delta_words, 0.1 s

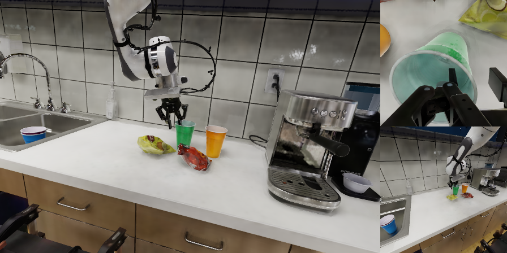R -41 229 764, 23 97 9, -95 21 22, 40. Camera 329, 3 28 96, 100 -10 0

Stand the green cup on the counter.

R right 6 down 6 away 12 tipaway 1 tipright 1 close 1
